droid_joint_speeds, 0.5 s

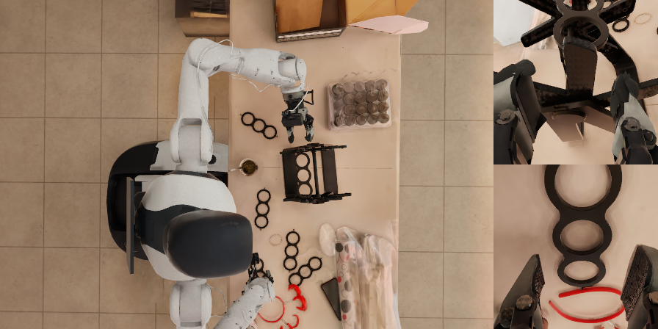R joints -88 -28 54 -120 -72 -53 64, 214 -281 46, 1 0 -100, 97 24 1, 68. L joints 81 -17 -69 -90 93 -45 60, 354 273 301, 19 -95 -24, -92 -8 -38, 57. Camera 199 180 2010, -2 0 -100, 100 1 -2

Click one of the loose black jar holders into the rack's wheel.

[0.00, -0.06, -0.05, 0.16, -0.24, -0.01, -0.21, 0.44, 0.00, -0.08, 0.02, -0.09, -0.03, 0.04, -0.17, 0.52]
